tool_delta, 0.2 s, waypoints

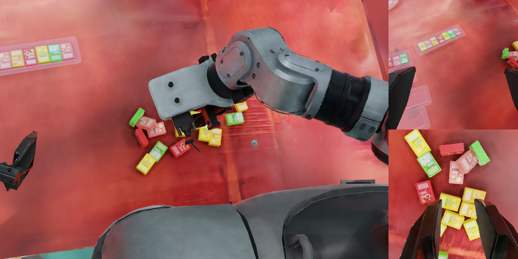R 129 649 225, -31 95 -11, -36 0 93, 29. L -93 527 154, 27 59 76, 96 -7 -29, 82. Camera 696, 21 93 29, 98 -22 0

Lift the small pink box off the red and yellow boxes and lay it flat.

R516497507503496495499 L500500500
